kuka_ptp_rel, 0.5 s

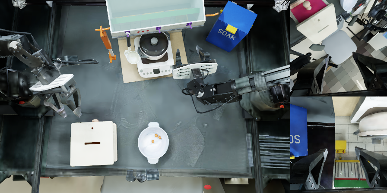R joints 8 6 39 -68 71 -50, 148 -143 138, 88 11 -47, -14 99 -4, 63. L joints 12 -37 42 -49 71 -54, -110 225 270, -65 -41 -64, -2 -83 56, 54. Camera -177 14 870, 20 0 -98, 2 -100 0

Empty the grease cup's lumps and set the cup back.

R: PTP_REL {A1 5.49, A2 -0.81, A3 -0.83, A4 3.46, A5 3.60, A6 0.91}
R: GRIP(63.3)
L: GRIP(54.8)
